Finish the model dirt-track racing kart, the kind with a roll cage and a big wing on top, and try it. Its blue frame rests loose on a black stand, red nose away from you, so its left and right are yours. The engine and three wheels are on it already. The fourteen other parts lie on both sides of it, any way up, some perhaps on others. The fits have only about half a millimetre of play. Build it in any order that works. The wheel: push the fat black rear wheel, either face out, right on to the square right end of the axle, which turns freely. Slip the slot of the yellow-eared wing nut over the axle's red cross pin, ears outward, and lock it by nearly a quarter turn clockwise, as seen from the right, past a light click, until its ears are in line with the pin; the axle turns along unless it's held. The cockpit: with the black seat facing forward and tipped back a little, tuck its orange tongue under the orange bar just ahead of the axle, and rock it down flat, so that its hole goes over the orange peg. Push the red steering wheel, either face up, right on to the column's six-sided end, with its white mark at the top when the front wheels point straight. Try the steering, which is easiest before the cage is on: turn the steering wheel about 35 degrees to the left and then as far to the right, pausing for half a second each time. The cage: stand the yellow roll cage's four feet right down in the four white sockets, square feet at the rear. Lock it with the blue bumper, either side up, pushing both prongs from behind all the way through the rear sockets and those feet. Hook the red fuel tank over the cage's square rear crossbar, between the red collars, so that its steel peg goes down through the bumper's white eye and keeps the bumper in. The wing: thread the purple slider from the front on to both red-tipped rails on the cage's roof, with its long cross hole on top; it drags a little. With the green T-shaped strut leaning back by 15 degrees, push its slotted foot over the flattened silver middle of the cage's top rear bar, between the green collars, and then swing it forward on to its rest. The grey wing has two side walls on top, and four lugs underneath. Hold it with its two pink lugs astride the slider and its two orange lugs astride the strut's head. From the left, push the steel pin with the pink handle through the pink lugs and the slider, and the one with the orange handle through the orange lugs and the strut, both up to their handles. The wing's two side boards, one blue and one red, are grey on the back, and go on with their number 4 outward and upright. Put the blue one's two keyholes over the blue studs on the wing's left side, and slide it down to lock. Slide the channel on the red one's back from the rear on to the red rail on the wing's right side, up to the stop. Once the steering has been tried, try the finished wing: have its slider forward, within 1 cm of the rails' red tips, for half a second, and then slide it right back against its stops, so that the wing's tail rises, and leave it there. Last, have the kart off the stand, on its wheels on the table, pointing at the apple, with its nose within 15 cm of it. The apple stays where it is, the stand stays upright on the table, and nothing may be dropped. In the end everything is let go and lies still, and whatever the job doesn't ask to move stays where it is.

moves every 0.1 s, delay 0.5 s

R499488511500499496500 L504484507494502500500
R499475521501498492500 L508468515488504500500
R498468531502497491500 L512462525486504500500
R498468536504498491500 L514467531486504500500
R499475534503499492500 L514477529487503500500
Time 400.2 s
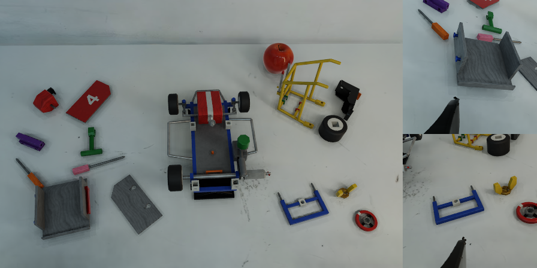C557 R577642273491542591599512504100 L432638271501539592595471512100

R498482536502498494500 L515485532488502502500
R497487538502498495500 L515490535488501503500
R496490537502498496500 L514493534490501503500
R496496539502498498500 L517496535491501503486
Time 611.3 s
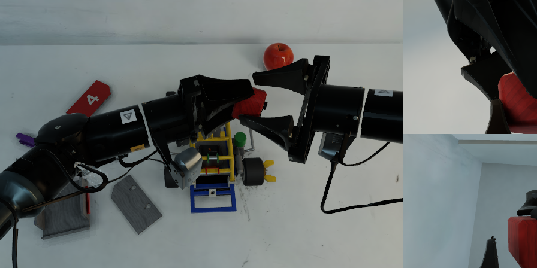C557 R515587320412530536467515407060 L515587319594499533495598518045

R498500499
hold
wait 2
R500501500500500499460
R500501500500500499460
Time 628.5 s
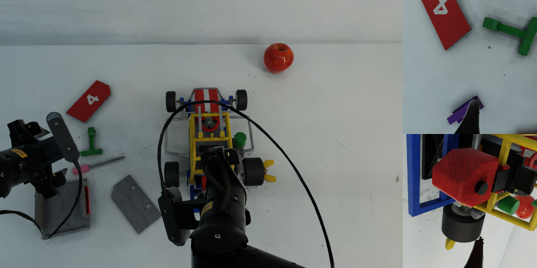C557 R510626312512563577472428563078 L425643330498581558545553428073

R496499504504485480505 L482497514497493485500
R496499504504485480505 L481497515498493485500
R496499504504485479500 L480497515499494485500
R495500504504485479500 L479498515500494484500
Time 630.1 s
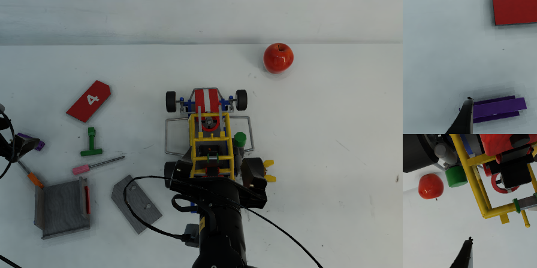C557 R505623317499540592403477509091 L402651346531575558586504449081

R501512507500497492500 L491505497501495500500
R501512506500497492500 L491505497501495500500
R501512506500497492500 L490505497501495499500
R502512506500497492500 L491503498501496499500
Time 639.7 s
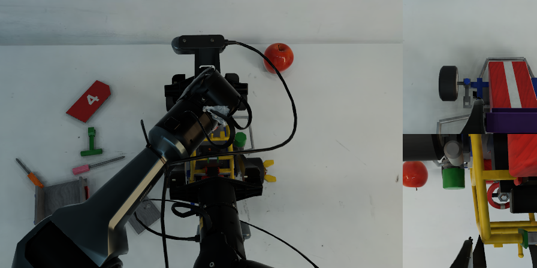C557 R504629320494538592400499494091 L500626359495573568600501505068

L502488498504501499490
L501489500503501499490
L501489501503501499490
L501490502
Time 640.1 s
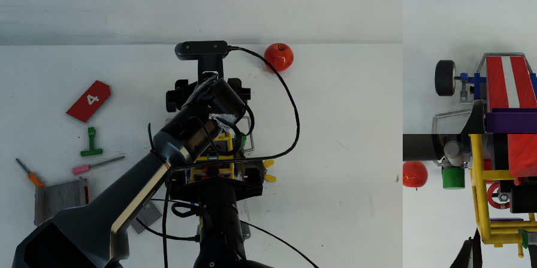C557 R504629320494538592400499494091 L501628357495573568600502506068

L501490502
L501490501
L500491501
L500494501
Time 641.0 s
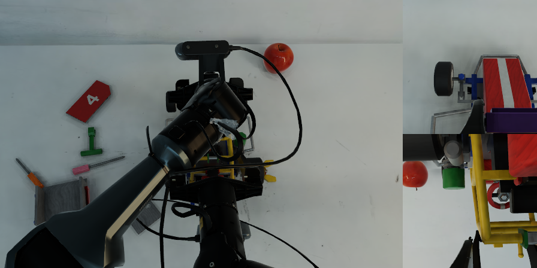C557 R504629320494538592400499494091 L502625356496571571600500505068

R499506515 L501500498
R495508514 L501499498
R494507511
R494507509
R494506509
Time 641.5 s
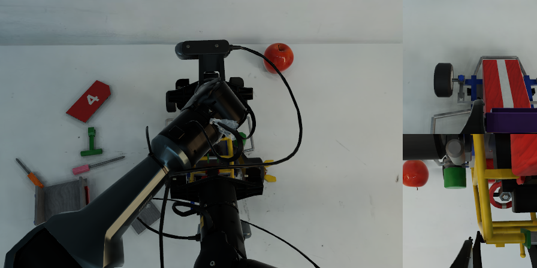C557 R505629321495538593400500495091 L502625356496570571600500505068

R493507509
R493507509
R493506507
R494505504
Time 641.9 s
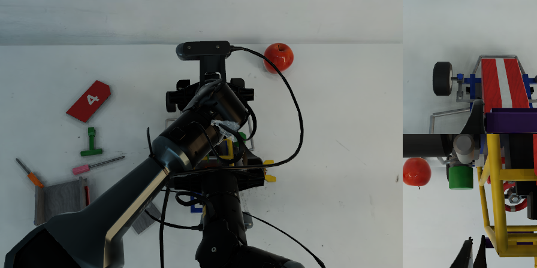C557 R505630325496537593400501495091 L502625356496570571600500505068

R494504502
R494504502
R494504501
R495504501
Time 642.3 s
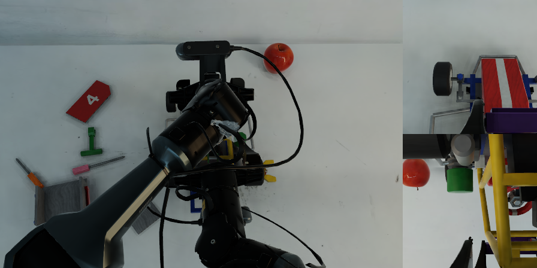C557 R505631328496537593400501495091 L502625356496570571600500505068

R496503501
R497501501
hold
hold
R500500500499500499460
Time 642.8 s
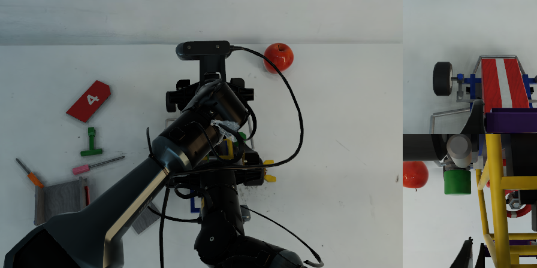C557 R504632329495538593400501495091 L502625356496570571600500505068

R501501500499501499460
R501501500500501500460
R500501499500500500460
R500501499499500500460
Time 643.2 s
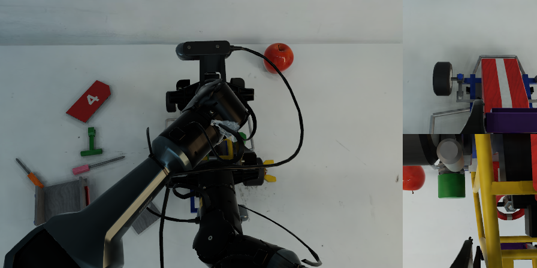C557 R504632329494538592400500494091 L502625356496570571600500505068

R501501499499500499460
L500501500
hold
L500501499
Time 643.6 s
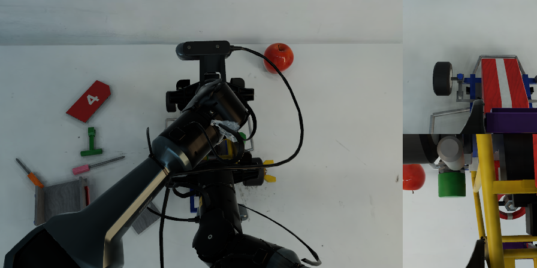C557 R503632329495538592400500494075 L502625356496570571600500505068

L500500498
L500500498
L501499498
L502499497
L502499496
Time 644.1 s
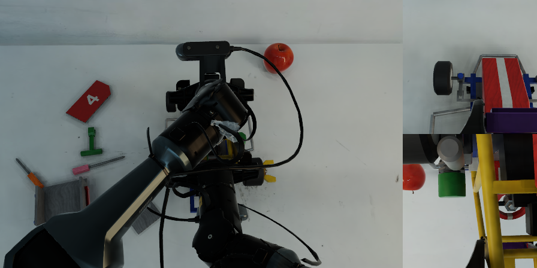C557 R503632329495538592400500494075 L502625355496570571600501506068

L501500496
L500499496
L500499494
L500500492
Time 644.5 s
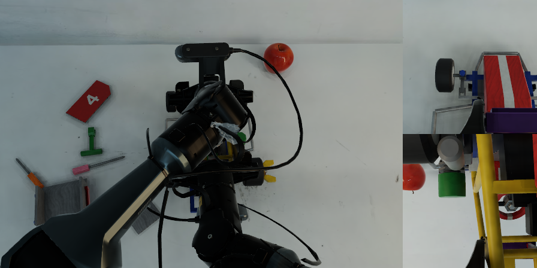C557 R503632329495538592400500494075 L502625355495571571600501506068

L501500491
L501500489
L500500489
L500500490
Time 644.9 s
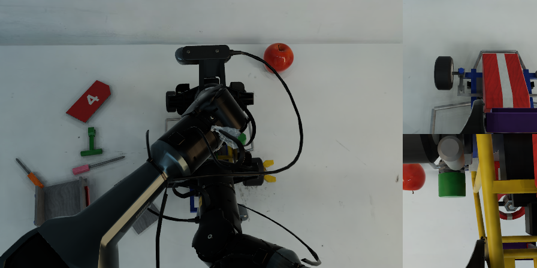C557 R503632329495538592400500494075 L502625354496570571600500505068

L500500490
L500500490
L500500491
L500500492
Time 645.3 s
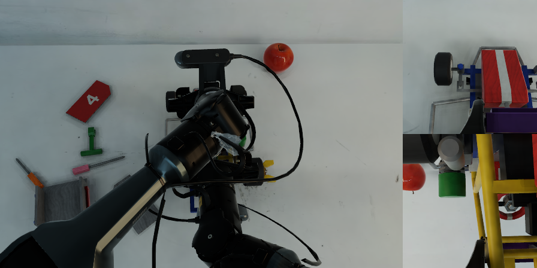C557 R503632329495538592400500494075 L502625351496570571600500506068

L500500494
L500500495
L500500497
hold
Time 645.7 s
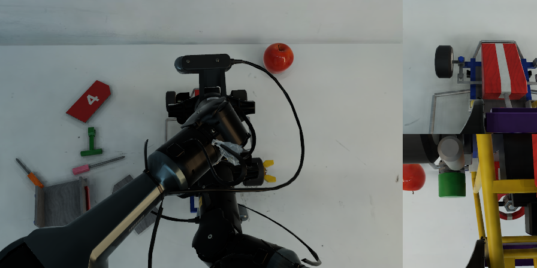C557 R503632329495539592400500494075 L502625348496570571600500506068

hold
hold
L500500497
L500500497
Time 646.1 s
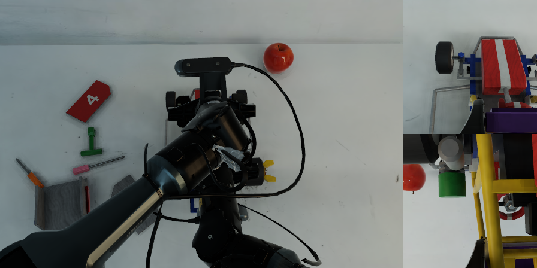C557 R503632329495539592400500494075 L502625347496570571600500506068

L500500496
L500500496
L500500497
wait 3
R500500500501500500518 L499500499500500500514
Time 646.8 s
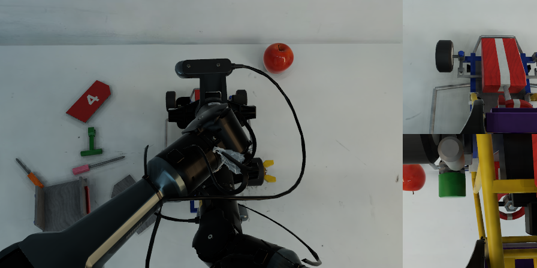C557 R503632329495539592400500494075 L503625346496570571600500506068

R500500500501500500518 L499500499500500500510
R500500500500500500515 L499500500500500500507
R498497501 L499502502
R497496501 L499502502
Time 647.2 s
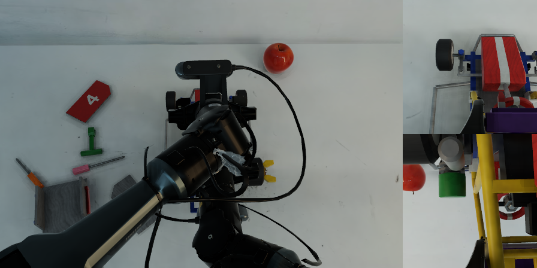C557 R504632329495539592400500494075 L503625346496570571600500505068

R497496501 L499502502
R497496501 L499502502
R498497501 L499502502
R498498500 L499502502
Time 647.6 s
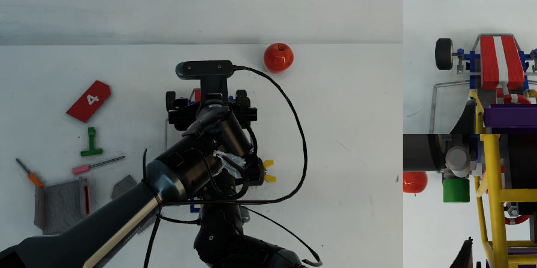C557 R504633328495539592400501494091 L503624345496570571600500505077

L500502501
L500502501
L500502501
hold
hold
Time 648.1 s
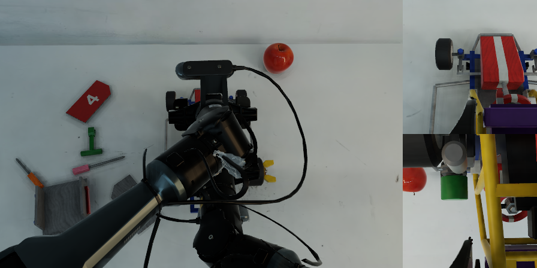C557 R504633329495539592400500494091 L503624345496570571600500505077

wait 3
R501496490 L500498498
R501492480 L500495495
R505488469499501504500 L500493493
R510485461497502508500 L500491492
R513487464496503509500 L499489492
R515492469494505514500 L500487489
R517497474493506518500 L500486486
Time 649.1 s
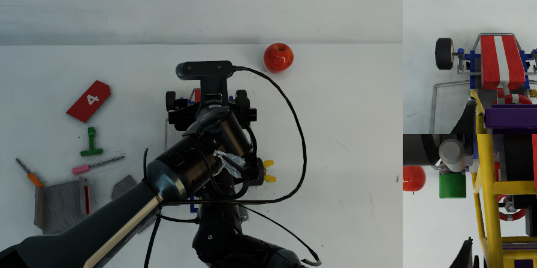C557 R503632328495539592400500494091 L503625345496570571600501505077

R517501480491507522500 L498484482499500501500
R515504484490506523500 L496482480
R511507487489505524500 L489484481499502501500
R510508489489505524500 L484487481498503501500
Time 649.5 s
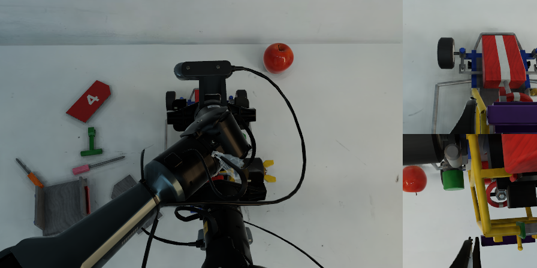C557 R505627317492540591400493494091 L502624344496570571600500505077

R510508493489507524500 L481491484497504501500
R509508495489507524500 L481494486497504500500
R508508496489507524500 L478497489498503500500
R507508496489507524500 L478499490498503500500
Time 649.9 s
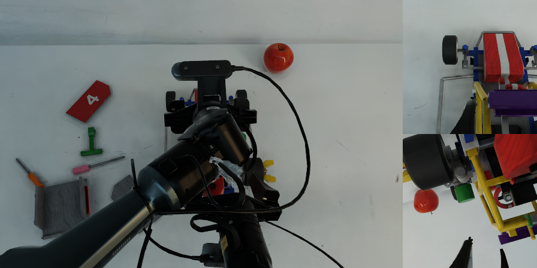C557 R509627310488546588404471502091 L501620340496570571600501505077

R506508497488507524500 L478501492498503500500
R506508498488508524500 L478502493498503500500
R505507498488508524500 L479504493498503500500
R505507498488508524500 L479505494498502499500
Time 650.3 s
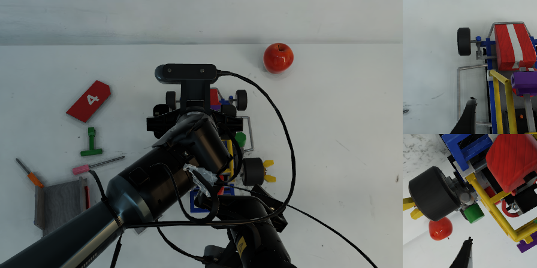C557 R512629309481552583417447515091 L494618335497572569600503501077

R505506498488508524500 L480506495498501499500
R505505499488508524500 L480507496497501499500
R504504499488508524500 L481508497
R504504499488507524500 L481509498498501499500
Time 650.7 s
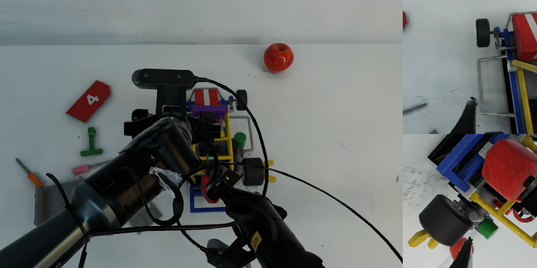C557 R514631309476556579431432527091 L487619333497574567600505499077

R504503499488507523500 L482510499498500499500
R504502499487507522500 L482510499
R504501499487507522500 L482511500498499499494
R504501498487508523500 L482511500498499499494
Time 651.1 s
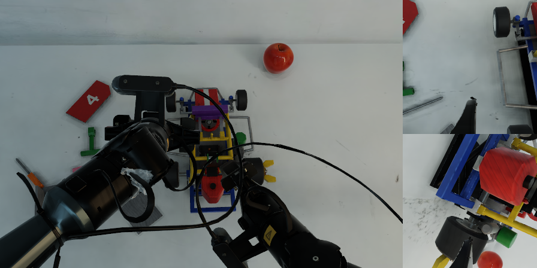C557 R516633309469559575453422542091 L479623332497576565600505499077

R504501498486508524500 L483511501498499498500
R504501498486508523500 L483512501498499498500
R504499498487507522500 L484511502498499498500
R505498498487507523500 L484511503498498498500
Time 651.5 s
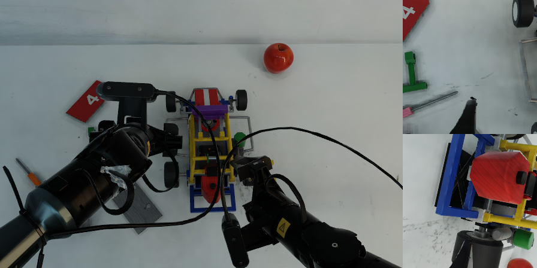C557 R517634310462560570476420556091 L472628332496578563600506499076

R505497498486508523500 L484512503
R505496498486508524500 L484515503498498499500
R505495497486508523500 L484517503498498499494
R506495497487507522500 L484517504498498499494
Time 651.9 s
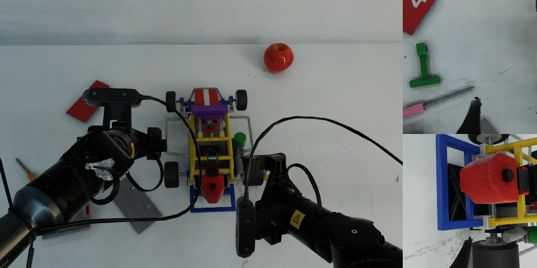C557 R519635311454561565500427568091 L465633332495579560600506501071

R507494497486507523500 L484518504498498498500
R507493497486507523500 L484518504497497498500
R508492496486506523500 L484518504497497498500
R508492496486506522500 L484518504498497498500
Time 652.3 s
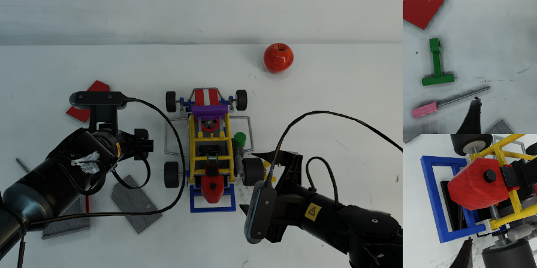C557 R521635312446558561525442578091 L458638334493581559600505504068

R509492495486505522500 L484518504498498498500
R510492494485505522500 L484517504498498498500
R511491493485505522500 L484517504498498498500
R511491493485505522500 L484517504499497498500
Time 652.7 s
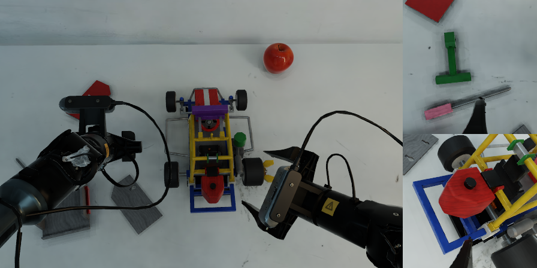C557 R524634312439554558543460581091 L452643335492582557600505507066

R512490492486504522500 L484517504499497498500
R513489492486504523500 L484517504499497498500
R515489492487504522500 L486515503499498498500
R514490491488503520500 L488513502500498498500
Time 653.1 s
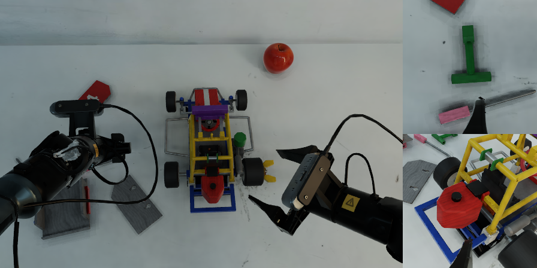C557 R528631312432548555556485582091 L446648336491583555599504510066

R511493492490502516500 L493509502
R508495492492501513500 L496506501
R507496493494500511500 L497504501
R506497493495500510500 L498504501499499499500
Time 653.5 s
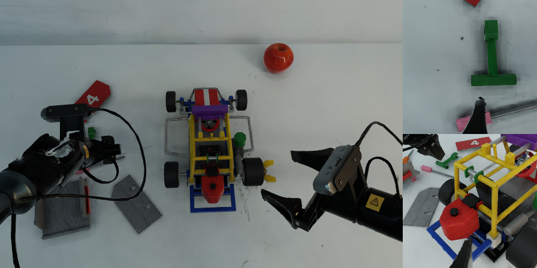C557 R534627312425539554562514577091 L439654338490584554599503514066

R506497493495500509500 L498504501
R506496493495500509500 L498503500
R506496493495500509500 L498502501
R504498494496500507500
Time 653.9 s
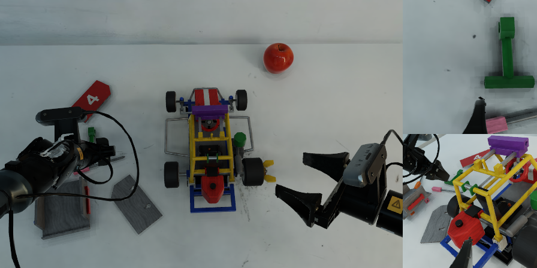C557 R537625311422533553562528573091 L436657338491584554599501515066

R501499495497500505500
R499500496498499503500
R499500496499499503500
R499500496
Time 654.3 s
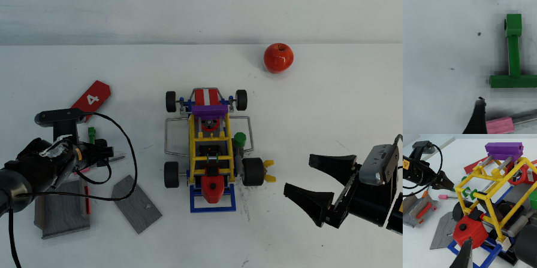C557 R540624310420529553560536571091 L435658338490584553599502515066

R499500496
R499500497
hold
hold
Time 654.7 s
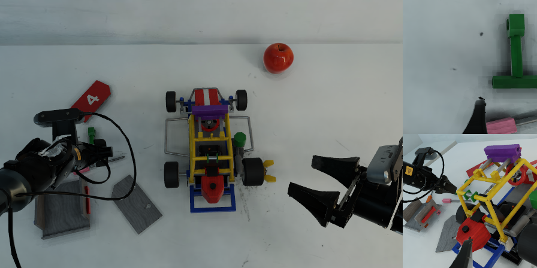C557 R541623310420527553560540569091 L435658338491584553599501515066

hold
hold
hold
L499507506501500499500
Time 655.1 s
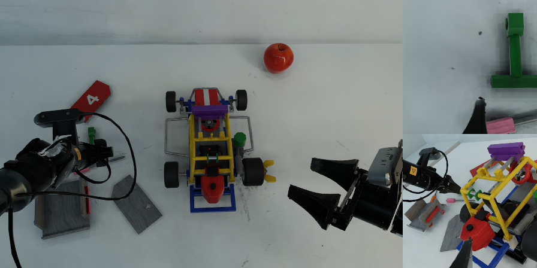C557 R541623308419526552558542570091 L435658338491585553599501515066

L499513510
L499515511502499499500
L499513510
L499510510
